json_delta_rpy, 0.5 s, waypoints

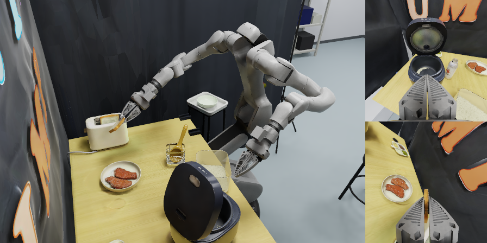R 669 -34 274, 81 30 -50, 58 -35 73, 13. L 297 499 257, 78 28 -56, 34 -94 0, 0. Camera 813 1248 1123, -29 -77 -56, -94 35 0

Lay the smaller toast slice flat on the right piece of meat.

{"right": {"position": {"x": 2.0, "y": 98.0, "z": -125.7}, "rotation": {"roll": -22.8, "pitch": -2.0, "yaw": 25.3}, "grip": 0.00}, "left": {"position": {"x": 0.0, "y": -0.1, "z": 0.0}}}
